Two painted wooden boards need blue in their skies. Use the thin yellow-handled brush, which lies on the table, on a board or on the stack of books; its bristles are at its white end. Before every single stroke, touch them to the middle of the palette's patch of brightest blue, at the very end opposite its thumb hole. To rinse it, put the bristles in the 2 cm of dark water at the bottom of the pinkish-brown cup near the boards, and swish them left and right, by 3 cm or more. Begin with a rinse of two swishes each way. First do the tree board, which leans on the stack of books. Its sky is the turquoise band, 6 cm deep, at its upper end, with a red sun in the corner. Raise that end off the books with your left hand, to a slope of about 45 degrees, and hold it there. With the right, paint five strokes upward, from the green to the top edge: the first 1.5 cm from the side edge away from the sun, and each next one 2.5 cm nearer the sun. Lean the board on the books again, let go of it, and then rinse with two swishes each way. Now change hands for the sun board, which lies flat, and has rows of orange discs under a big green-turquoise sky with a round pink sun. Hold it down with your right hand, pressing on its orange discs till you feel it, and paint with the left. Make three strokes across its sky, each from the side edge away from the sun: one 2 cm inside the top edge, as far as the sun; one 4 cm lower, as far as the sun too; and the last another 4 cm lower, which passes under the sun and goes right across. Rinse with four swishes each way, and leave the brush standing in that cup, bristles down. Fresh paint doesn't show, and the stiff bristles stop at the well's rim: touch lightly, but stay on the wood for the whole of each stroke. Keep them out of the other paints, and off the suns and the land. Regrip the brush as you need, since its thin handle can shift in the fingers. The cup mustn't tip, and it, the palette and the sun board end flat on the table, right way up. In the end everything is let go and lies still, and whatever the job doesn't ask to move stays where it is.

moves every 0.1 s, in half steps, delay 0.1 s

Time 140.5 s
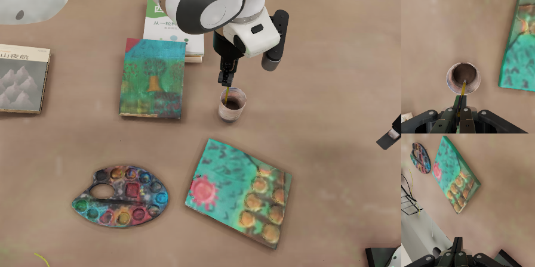C564 R599634309445570455568569524000e637512246 L527649353506600497477499403004e428547290

L542504492505502487496
L544506489505502480496
L531510487503502477496
L505512482503500477496
L479512480501500476496
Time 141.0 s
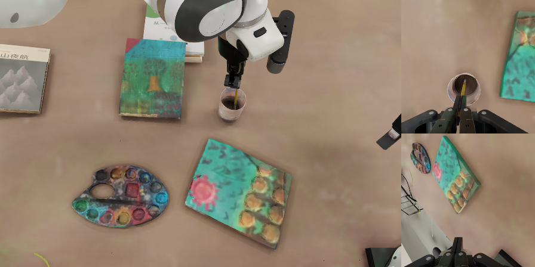C564 R599634309445570455568569524000e637512246 L533649351514599499476502403004e427546290

L462504490501500480496
L454496502501502485496
L460490500502502492496
L469488495
L479490487
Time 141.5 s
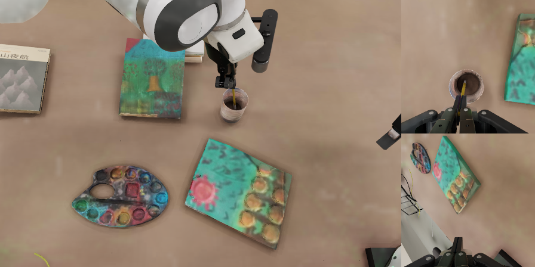C564 R599634309445570455568569524000e637512246 L530651353523597499477504403004e423542291

L488490483
L490492484
L487496487
L485502490
L487504495
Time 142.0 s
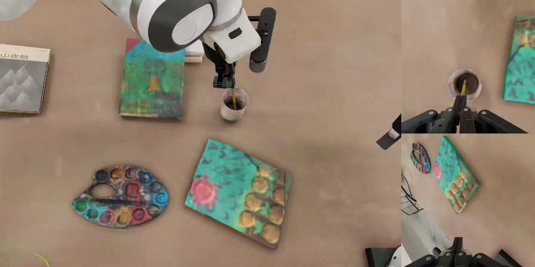C564 R599634309445570455568569524000e637512246 L529649352525597500476506403004e421540290

L492506498
L497504501
L504502502
L505500503
L505500503
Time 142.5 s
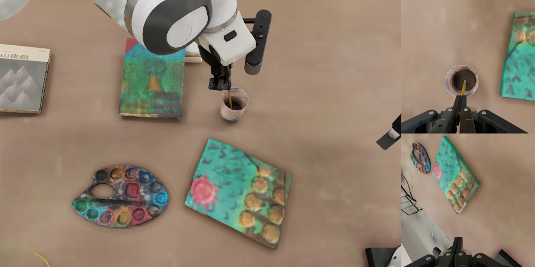C564 R599634309445570455568569524000e637512246 L527650351525597500476506403004e420539289

L505500503
L505500503
L505500503
L505500503
L505500503
L505500503
L504502502
L504502502
L502504501
R500500500500498500540 L502504501500500500538
R500500500500500500540 L502504501500500500538
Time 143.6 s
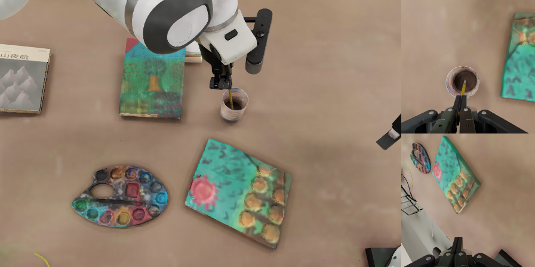C564 R599634309445570455568569525002e637512246 L528649351525597500476506403004e420539289

R500498500500500500540 L497486501500500500536
R500498500500500500540 L493470501500500500527
R500498500500500500532 L484424501500500500517
R500498500500500500523 L471384499499500502508
R500498500500500500514 L463362493
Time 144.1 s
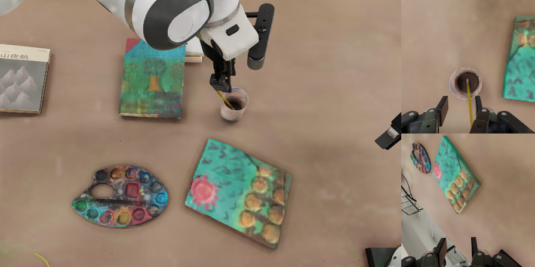C564 R599634309445570455568569525043e637512246 L529645352526597500477507403042e419538289

R500496500500500500505 L458358490
L462390487
L467426486
L473464486
L479488487
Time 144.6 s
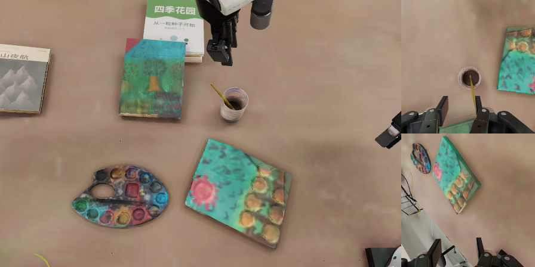C564 R599634309445570455568569525053e637512246 L526624353527596501476507403042e413530285

L481500488
R499498497 L481500488
L483500489
L482500491
L484498492
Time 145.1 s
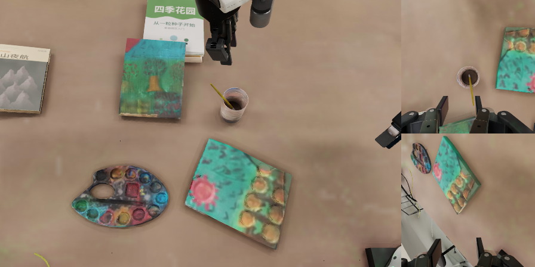C564 R599633309445570455568569525053e637512246 L525623352526597500476506403042e412530284

L486498493
L488496494
L491496495
L495496497
hold
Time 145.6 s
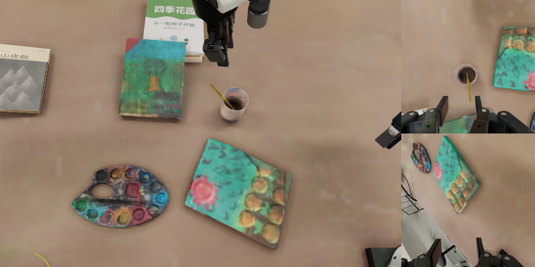C564 R599633309445570454568569525053e637512246 L523623351525597499476505403042e412529284

hold
hold
L501502503
hold
hold
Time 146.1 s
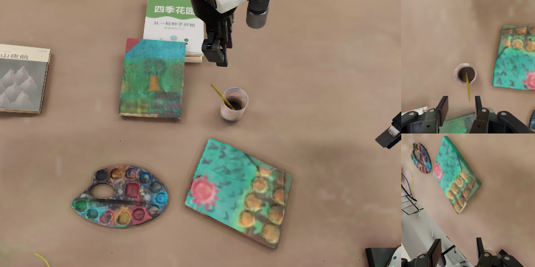C564 R599633309445570455568569525053e637512246 L523623351525597499476505403042e411529284

hold
hold
hold
hold
hold
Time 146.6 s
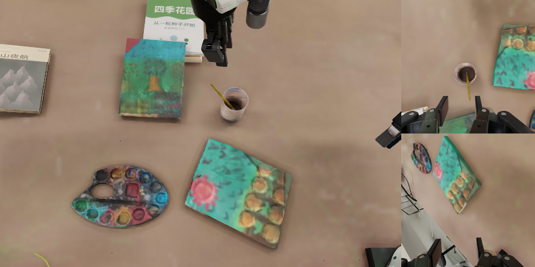C564 R599633309445570455568569525053e637512246 L523623351525597500476506403042e411529284

hold
hold
hold
hold
hold
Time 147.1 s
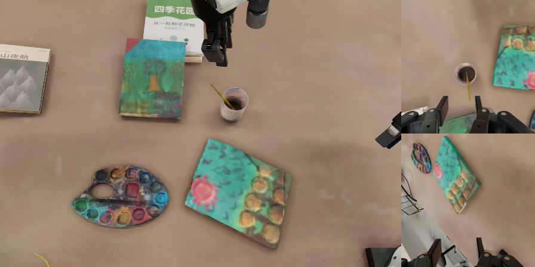C564 R599633309445570455568569525053e637512246 L523623351525597500476506403042e411529284

hold
hold
hold
